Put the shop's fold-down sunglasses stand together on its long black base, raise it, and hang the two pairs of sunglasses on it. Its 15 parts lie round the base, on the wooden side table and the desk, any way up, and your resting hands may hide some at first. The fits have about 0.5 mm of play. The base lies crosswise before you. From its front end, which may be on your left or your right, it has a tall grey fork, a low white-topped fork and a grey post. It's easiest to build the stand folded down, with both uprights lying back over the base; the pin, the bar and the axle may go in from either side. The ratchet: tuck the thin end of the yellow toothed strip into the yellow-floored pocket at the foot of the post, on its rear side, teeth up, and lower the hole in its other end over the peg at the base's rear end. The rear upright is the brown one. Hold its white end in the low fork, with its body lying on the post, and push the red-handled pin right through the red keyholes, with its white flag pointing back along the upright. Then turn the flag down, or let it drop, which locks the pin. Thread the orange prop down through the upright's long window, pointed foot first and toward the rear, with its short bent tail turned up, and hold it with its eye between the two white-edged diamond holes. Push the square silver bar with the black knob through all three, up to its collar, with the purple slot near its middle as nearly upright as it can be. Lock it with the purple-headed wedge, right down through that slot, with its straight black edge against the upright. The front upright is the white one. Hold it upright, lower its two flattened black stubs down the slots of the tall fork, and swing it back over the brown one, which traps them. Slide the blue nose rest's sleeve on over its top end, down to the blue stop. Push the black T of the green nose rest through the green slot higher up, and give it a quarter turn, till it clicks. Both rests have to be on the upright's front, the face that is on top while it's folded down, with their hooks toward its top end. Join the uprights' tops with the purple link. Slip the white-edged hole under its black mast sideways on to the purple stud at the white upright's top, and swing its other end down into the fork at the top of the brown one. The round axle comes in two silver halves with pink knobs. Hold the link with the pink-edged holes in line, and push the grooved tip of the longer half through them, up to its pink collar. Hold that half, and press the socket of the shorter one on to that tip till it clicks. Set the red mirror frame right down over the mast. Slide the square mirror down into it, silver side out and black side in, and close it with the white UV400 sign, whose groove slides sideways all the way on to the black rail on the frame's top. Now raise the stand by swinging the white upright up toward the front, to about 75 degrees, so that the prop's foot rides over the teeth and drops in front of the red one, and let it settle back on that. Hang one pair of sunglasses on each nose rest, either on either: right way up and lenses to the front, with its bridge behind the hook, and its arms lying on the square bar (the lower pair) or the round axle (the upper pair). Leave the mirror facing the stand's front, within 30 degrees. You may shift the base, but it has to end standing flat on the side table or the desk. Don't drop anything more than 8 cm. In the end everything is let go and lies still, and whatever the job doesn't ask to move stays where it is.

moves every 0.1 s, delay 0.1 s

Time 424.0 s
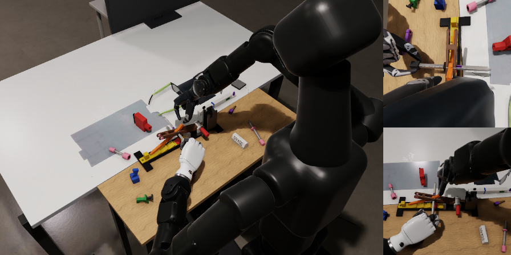C548 R492741474474587457436518575017e552647460 L499751454475541588576453544022e483744343

hold
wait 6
L502492491
L504485482
L494483481501496495500
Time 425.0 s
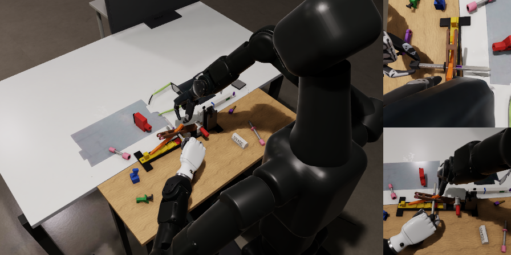C548 R492741474474587457437518575017e552647460 L500747452475540588576452544023e483743342

L481486485501491489500
L473489488500489486500
L472491488500489486500e501497486
L470492487501488486500
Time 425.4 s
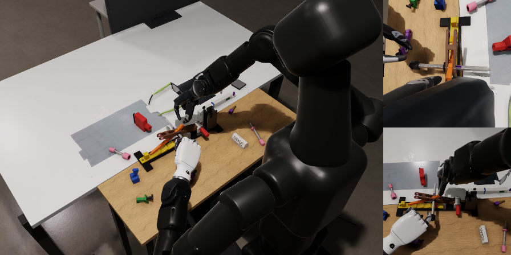C548 R492741474474587457437518575017e552647460 L491742448471545584556437553023e485743336

L471493486501489486500
L471494485501489485500
L471494483501489486500
L472495481501489486500
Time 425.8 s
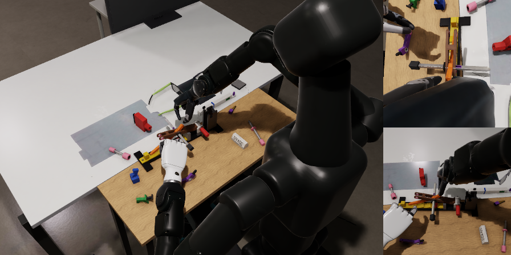C548 R492741474474587457437518575017e552647460 L481739443470550581533425558023e487743331

L472496480501490485500
L472497478501490485500
L472497476501490485500
L474498474501490485500
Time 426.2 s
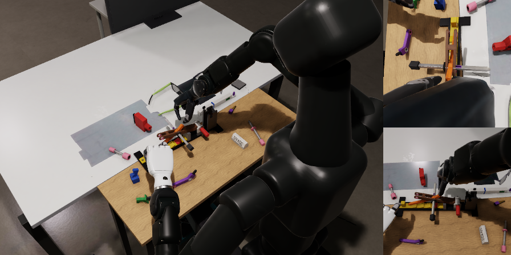C548 R492741474474587457437518575017e552647460 L471737435472555579506419559023e490742325

L475498472502490485500e514500481
L476498470502490485500e517501481
L478499469503490484500
L481498468504491484500
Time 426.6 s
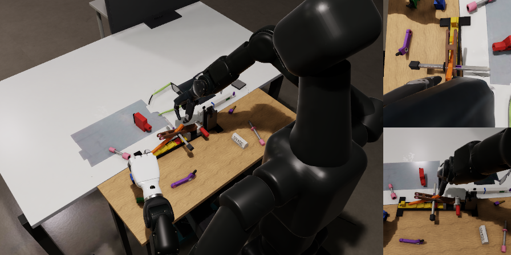C548 R492741474474587457437518575017e552647460 L462735425475558578480418554023e494741318

L481498466504491484500
L483497464504491485500
L484497462504492486500e522498479
L490498475502495492500e518501489
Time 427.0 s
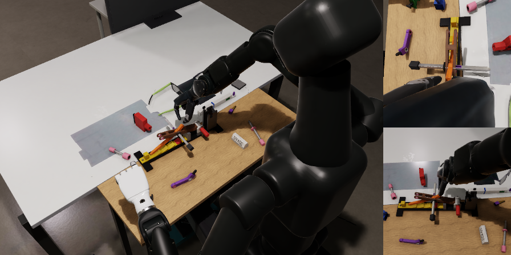C548 R492741474474587457437518575017e552647460 L457733413479557579460421546023e499740311

L492497474503495491500
L495495469505495487500
L493496473503495491500
L495496472503495492500e517496486
